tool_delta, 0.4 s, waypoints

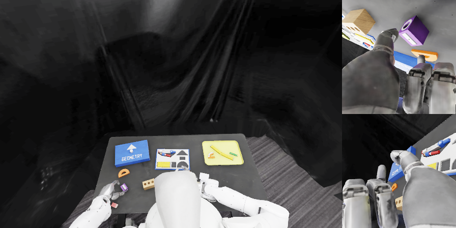R 26 1016 435, -44 -21 87, 87 16 48, 23, tips -44 -81 197, -42 -109 196, -22 -77 99, -3 -78 93, 16 -85 82. L -383 1173 358, 35 89 29, -65 1 76, 58, tips -56 59 200, -55 128 199, -28 75 100, -8 77 94, 9 86 86. Camera 1231, -2 75 66, 100 3 0

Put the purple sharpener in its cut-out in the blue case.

R500500500500500500503t500499500i500501500 L497503498499499500503t500500500i500499500r500500500
